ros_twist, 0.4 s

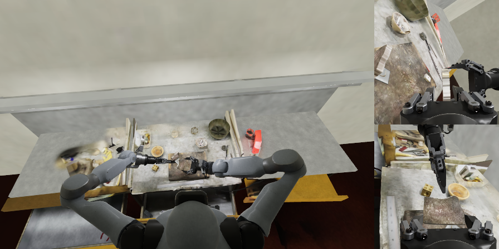R 455 38 156, 40 73 -55, 91 -25 32, 75. L 466 103 176, 5 -94 -35, -42 -34 84, 34. Camera -89 4 1258, 63 0 -78, -3 -100 -2

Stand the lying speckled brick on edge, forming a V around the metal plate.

right_twist: {linear: {x: 0.002, y: -0.002, z: 0.000}, angular: {x: 0.00, y: 0.00, z: 0.00}}
right_gripper: {position: 0.061}
left_twist: {linear: {x: -0.007, y: -0.002, z: 0.005}, angular: {x: -0.06, y: 0.04, z: 0.00}}
left_gripper: {position: 0.034}
